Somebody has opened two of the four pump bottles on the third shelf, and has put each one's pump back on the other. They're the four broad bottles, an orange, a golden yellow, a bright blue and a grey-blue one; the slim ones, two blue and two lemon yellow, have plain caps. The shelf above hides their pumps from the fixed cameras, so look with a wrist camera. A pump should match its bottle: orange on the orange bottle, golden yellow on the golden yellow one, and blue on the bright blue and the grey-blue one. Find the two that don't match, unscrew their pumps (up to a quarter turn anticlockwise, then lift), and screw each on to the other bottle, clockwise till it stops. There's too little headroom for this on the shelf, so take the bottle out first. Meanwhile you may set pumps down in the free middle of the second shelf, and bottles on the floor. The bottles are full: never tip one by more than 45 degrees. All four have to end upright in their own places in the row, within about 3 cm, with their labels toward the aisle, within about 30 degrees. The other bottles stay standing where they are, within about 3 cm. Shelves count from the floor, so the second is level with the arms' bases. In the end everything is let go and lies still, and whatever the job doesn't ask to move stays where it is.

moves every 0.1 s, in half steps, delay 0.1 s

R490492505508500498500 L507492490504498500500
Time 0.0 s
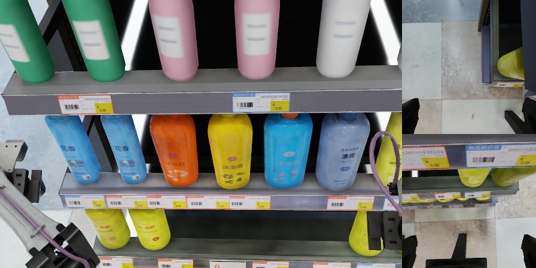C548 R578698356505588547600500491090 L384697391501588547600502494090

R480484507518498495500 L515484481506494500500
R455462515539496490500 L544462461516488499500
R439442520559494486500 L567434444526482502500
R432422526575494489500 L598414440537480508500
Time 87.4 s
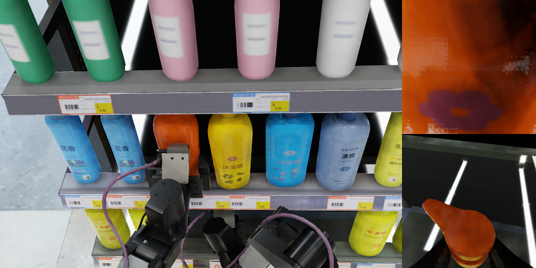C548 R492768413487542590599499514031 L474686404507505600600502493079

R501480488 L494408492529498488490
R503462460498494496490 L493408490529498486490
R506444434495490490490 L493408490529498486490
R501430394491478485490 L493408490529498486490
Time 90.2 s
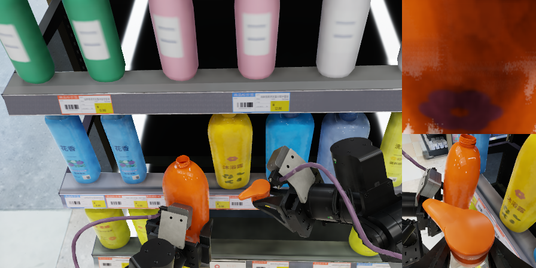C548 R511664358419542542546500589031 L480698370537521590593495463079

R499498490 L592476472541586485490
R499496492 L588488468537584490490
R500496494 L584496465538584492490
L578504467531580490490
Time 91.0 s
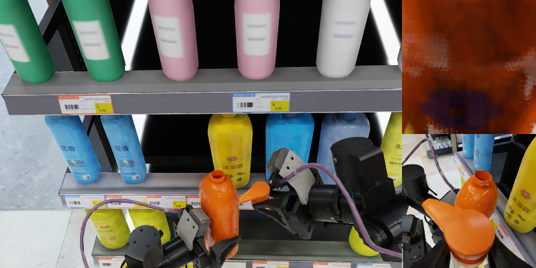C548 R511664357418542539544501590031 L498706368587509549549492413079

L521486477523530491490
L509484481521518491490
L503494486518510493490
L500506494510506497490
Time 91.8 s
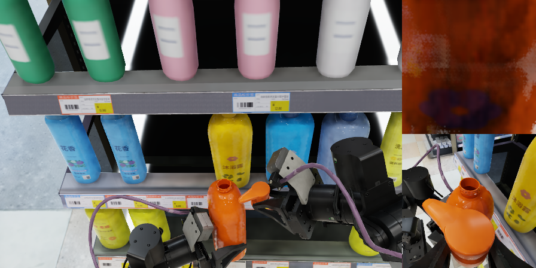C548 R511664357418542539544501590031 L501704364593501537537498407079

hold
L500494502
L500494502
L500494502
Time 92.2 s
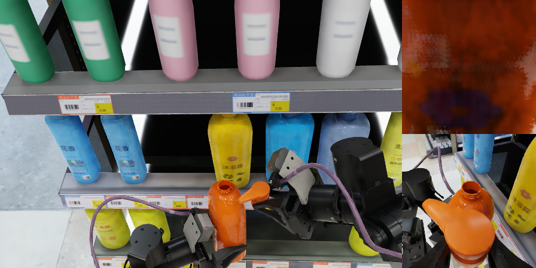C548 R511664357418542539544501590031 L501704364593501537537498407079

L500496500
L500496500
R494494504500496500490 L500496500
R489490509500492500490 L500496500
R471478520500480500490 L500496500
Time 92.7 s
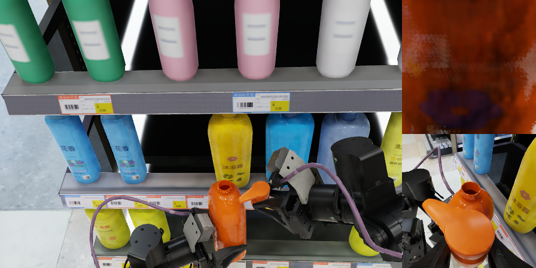C548 R511662357418541539543500590031 L501704364593501537537499407079

R458474527498468500490 L500496500
R446480531498466498490
R440494530494466498490 L500496500
R447510519494474496490
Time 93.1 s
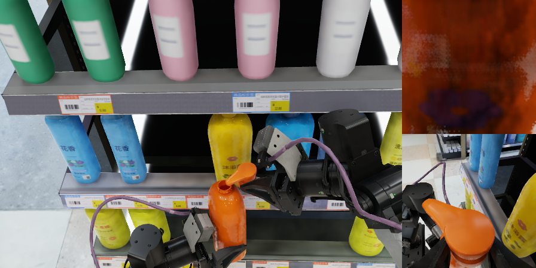C548 R504658365414541529532500595031 L501704364593501537537499407079

R456506503498482500490 L500496500
R470504494498488502490 L498496500
R478506495498492502490 L498496500
R484508503
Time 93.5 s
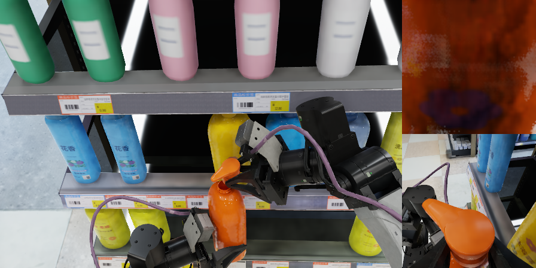C548 R499658365412542524526500597031 L501704365593501537537499407079

R486510503
R488520505
R490528503
R490538501
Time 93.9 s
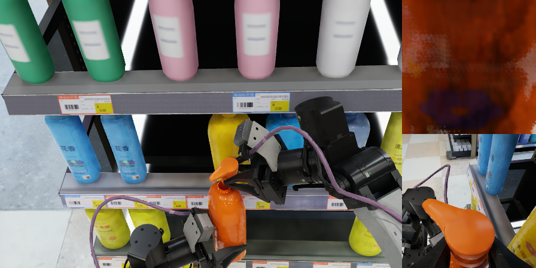C548 R498659366412542523526500597031 L501704364593501537537499407079

R492534497
R492534497
R492542499494498498490
R490544505492504497490 L498500504500494498490
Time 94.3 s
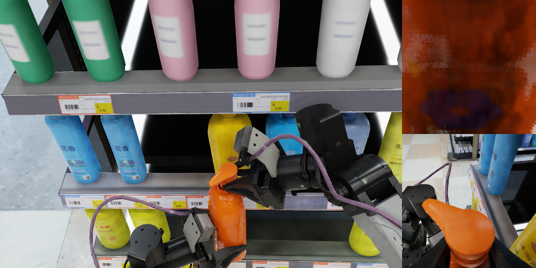C548 R498661365410538523523497597031 L501704364593501537537499407079

R492544506490512495490 L497502508500490500490
R497542508490526493490 L493498514502478498490
R502538508488538493490 L487494521502466498490
R507530510490550495490 L485486521504458494490
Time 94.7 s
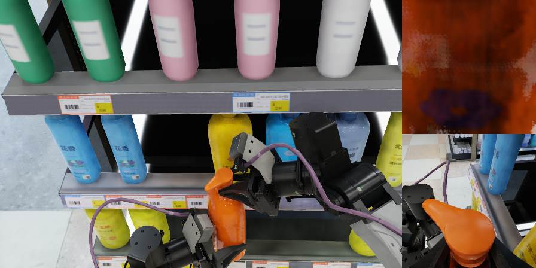C548 R496664364412539527529497596031 L501704365590500543543501410079

R509526513490558497490 L483482523503454492490
R509528521490564497490 L482478525503450490490
R510530527488568497490 L478474527501448488490
R510534531488568495490 L474470528501446486490
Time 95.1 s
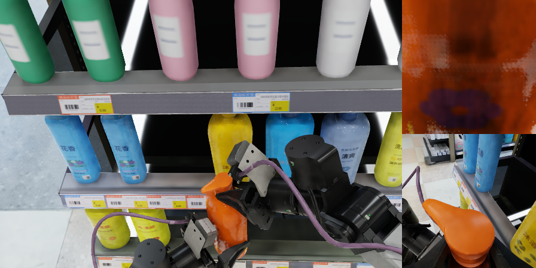C548 R496662362420537547550497587031 L501701365582497557557503418079

R512536531488570495490 L472464526503446482490
R512536529490570495490 L469462524503448480490
R514536527490570495490 L469458522503448478490
R514534527490570497490 L469464520501450480490
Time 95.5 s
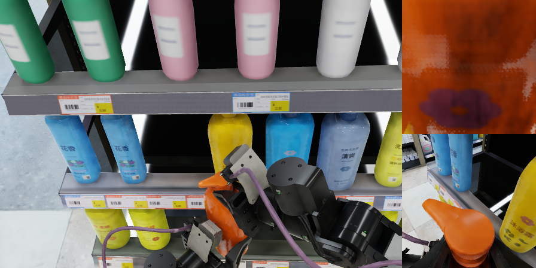C548 R496662363434537565569497572031 L500701366571497571571501429079

R514532525490570497490 L471470518499450480490
R515528523490568499490 L477476515499456484490
R515522517494564498490 L485482511499460486490
R515520515496552498490 L492486506499472492490
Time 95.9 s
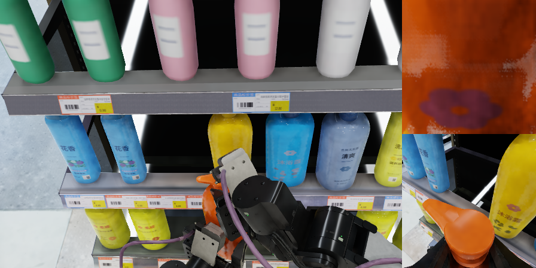C548 R495664364457541581588498547031 L499703367554499584584500446079

R517516513498542500490 L498494502500482496490
R515514511498530500490 L500492502500490496490
R513510509500522500490 L504490500502496496490
R511508509502516500490 L502488500
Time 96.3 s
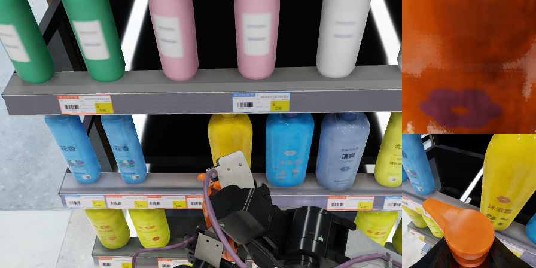C548 R496665364467542585593498537031 L499704367549500587587499451079

R509508511502514500490 L500488502
R509508511502514500490 L498488502
R509508511502514500490 L498488502
R509508511502514500490 L498488502
R507508512502512500490 L496488502502496498490
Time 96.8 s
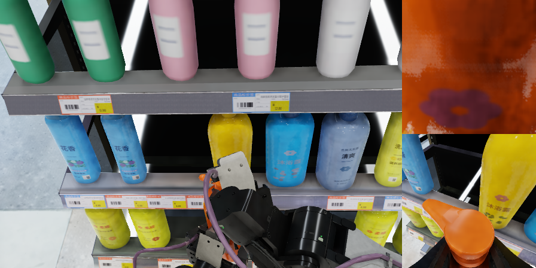C548 R497665364469542585594498535031 L500704367550500587587499450079

R503506510502510500490 L494488504504494498490
R502506508502508500490 L494486504504494498490
R502504506 L494486504504496498490
R502504504 L496484502
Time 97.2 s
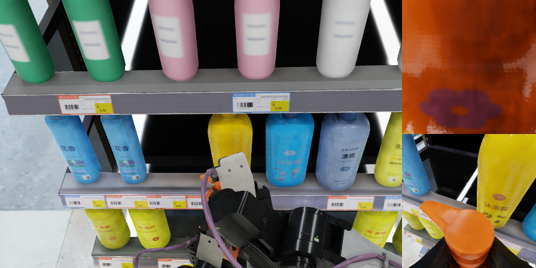C548 R497666365471542586595499532031 L499705367549501587587499451079

L496482500504498496490
L496482500504498496490
L498482500
L498482500504500496490
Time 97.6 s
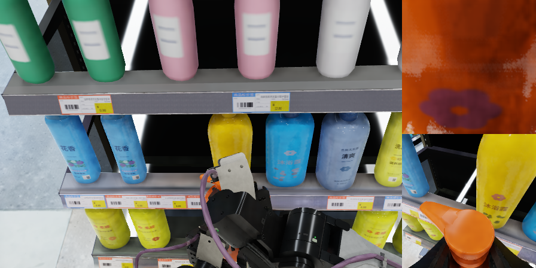C548 R497666365472541587595499531031 L499705367548501588588500452079

L500482500504500496490
L500482500504500496490
R502502502500500496530 L500482500504500496490
R502502500500500496530 L500482498504500496490
R502500500500498496526 L502484498504502494490
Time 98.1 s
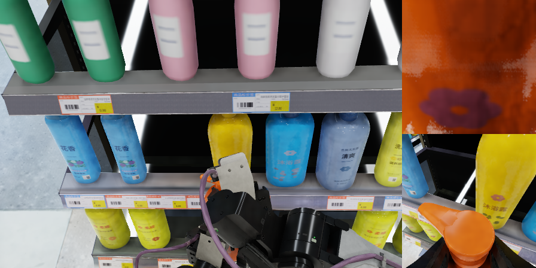C548 R497666366476540589596498527059 L498704368545500589589504455079

R495498488496490500500 L510492493499508488490
R498496476496488500500 L512496493497510488490
R502494466496488500500 L512496493497508486490
R521490449494486502500 L510496493497508488490
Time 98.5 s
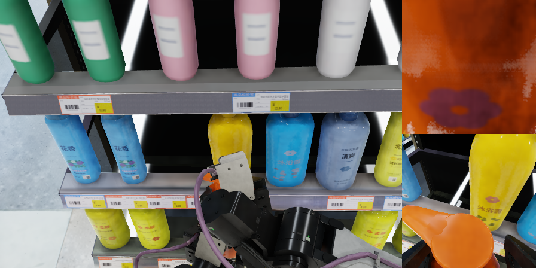C548 R498666366477540589596497527060 L498703368545500589589504455079

R536484436494482504500 L506496496497506488490
R571476447495476512500 L500498500498502492490
R598474464495470516500 L494500502498498496490
R609482485499466516500 L469504510492484506490
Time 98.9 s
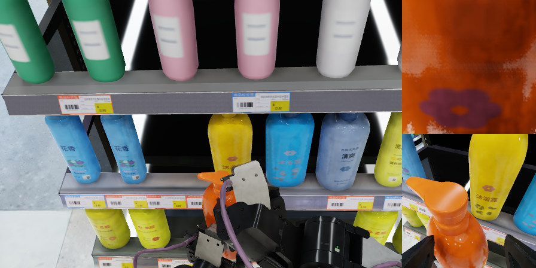C548 R508664359469541586594501533060 L499702367547499588588499453079

R600482500505464518500 L445506517487472515490
R572488499513462515500 L408500528481456523490
R546486495519460515500 L376494536478442525490
R523480487527460512500 L366492538474438526490
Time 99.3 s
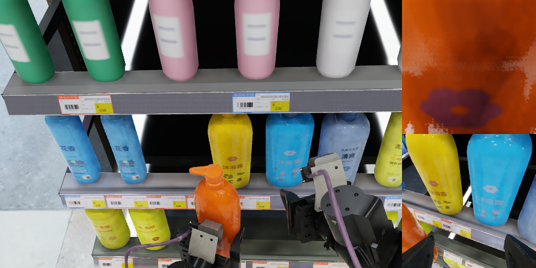C548 R533665362467536587594508532060 L490699369537506593593499463079

R517474483533462512500 L370496536469442524490
R513466477539464512500 L396494537461454524490
R512462475543468509500 L420492539453464523490
R502460472546470505500 L459476545453478519490
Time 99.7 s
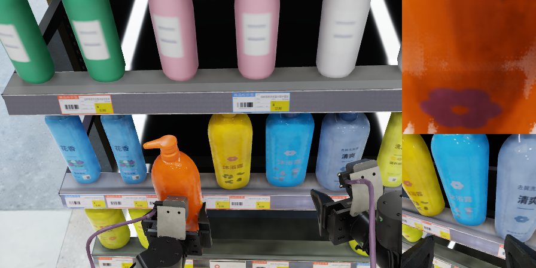C548 R546668363469526591595510529060 L472688376510517598599496491079

R498458470548472503500 L489470549453492515490
R492456468546474499500 L508462562474500508490
R494456468544476495500 L515442575498502500490
R480458471538474492500 L509430580532502492490
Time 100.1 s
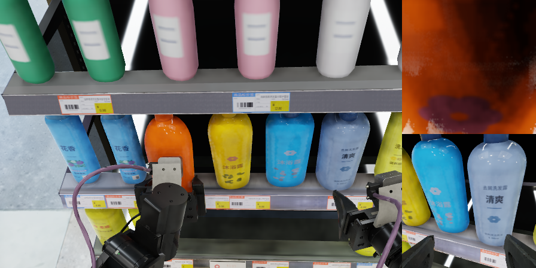C548 R554668362474511596596509525060 L472681386506534594600497494079

R470462472531472490500 L505422584554500491490
R456466475525470488500 L505438578566500492490
R457468479519472489500 L505444574574500493490
R463474482515478491500 L504458556568498496490
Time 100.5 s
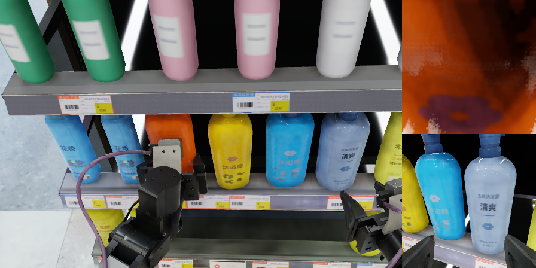C548 R554666360470503595595506529060 L473678397509516598599494492079

R469478484511480491500 L499472540558498498490
R473480486512484493500 L495486522542496501490
R473482486510484493500 L491498513530494502490
R477484487510486493500 L490500507520494503490
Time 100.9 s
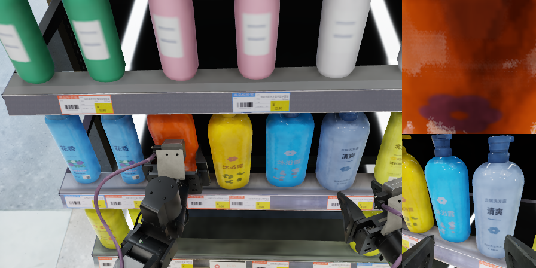C548 R553664360467501594594504533060 L474680402509499600599495491079

R483488491506492496500 L490500505516494503490
R490492493504494496500 L490586507479496519490
R496496496 L493674508444496538490
L493670508444496538490
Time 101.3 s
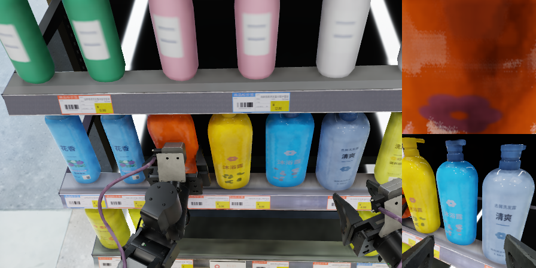C548 R550663359462500593593501538060 L474683402509499600600496491079

L492644506452496533490
L490622503459496525490
L490622503459496525490
L490622503459496525490
L490622503459496525490
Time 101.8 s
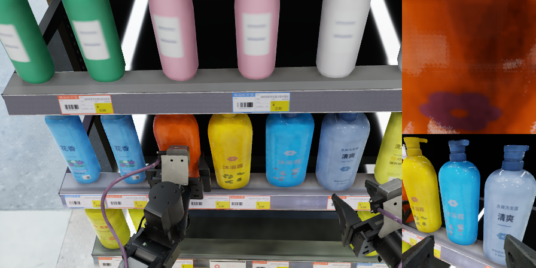C548 R550663358462500592592500538060 L475686403510502599600500490079

L490562505481496513490
L490502505502496502490
L490504505
L492506502
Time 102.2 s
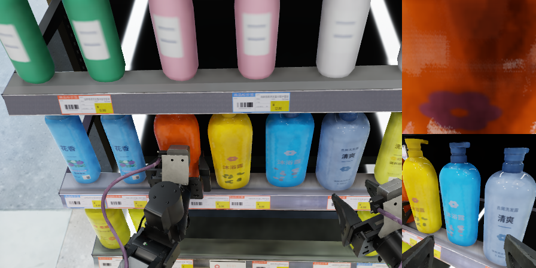C548 R550662358462499592592500538060 L474686403509502600600501491079

L494506500
L494506500
L494506500
L494506500
L494506500
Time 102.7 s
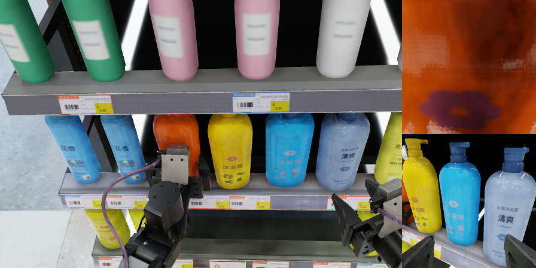C548 R550663358462499592592500538060 L474686403509501600600501491079

L494506500
L496506500
L496506500
L498506500
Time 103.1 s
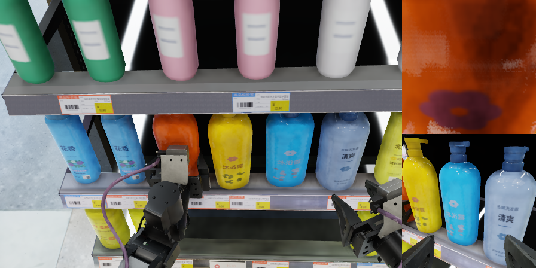C548 R550663358462500592592501538060 L474686404509501600600501491079

L498506498
L498506498
L498506498
L498506498
L498506500
L498506500
L498506500
L498506500
L498506500
L498506500
L498506500
L498506500
L498506500
L498506500
L504506498498498500514
L508506499498498500511
L516506499498498500510
L526510498
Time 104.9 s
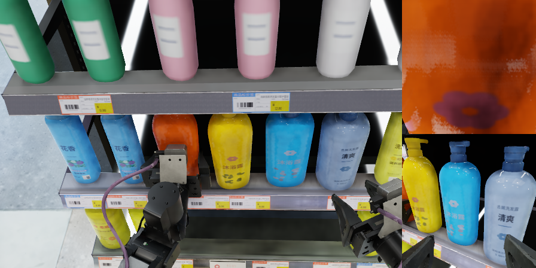C548 R550663358462500592592501538060 L473685403506499600600500494088

L526516494494504502500
L525522490490506505500
L520526469488504505500
L515528449488504505500
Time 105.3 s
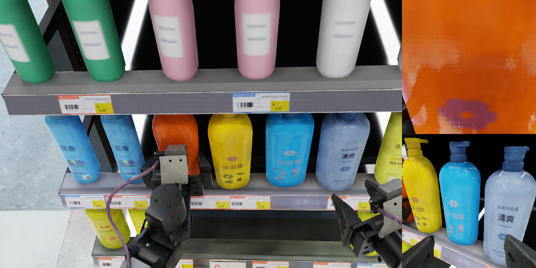C548 R550663358462500592592501538060 L473682401501495600600498499088

L509536421486504507500
L502550408483502511500
L508558403479504513500
L508562409477504517500
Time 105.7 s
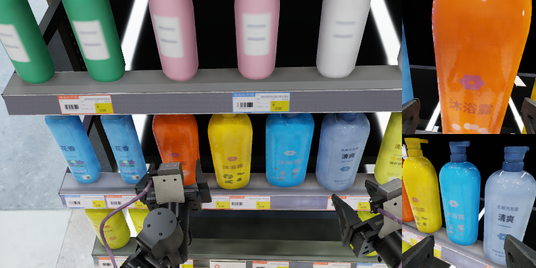C548 R550663358462500592592501538060 L471678385502490599600492498088

L516562435477506521500
L525566458478510525500
L525564482478508527500
L524556495482508525500
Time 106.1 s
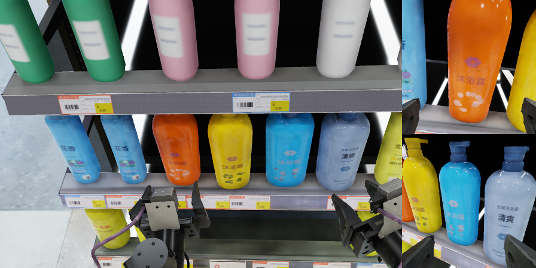C548 R550663358462500592592501538060 L471679375503493600599490496088

L524550500483508523500
L526544500485510521500
L530542500487512519500
L530540500487514519500
